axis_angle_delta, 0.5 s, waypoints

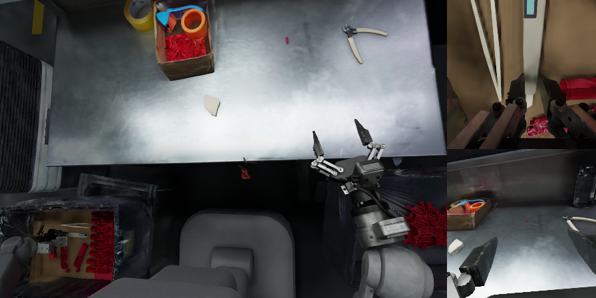R 417 -329 174, 93 26 -25, 27 -96 -2, 88. L 27 752 -323, 0 15 -99, -100 -1 0, 17. Camera 301 -206 781, 11 20 -97, 2 -98 -20

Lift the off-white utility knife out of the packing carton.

left position: -0.1 0.0 1.5; gripper: 0.0
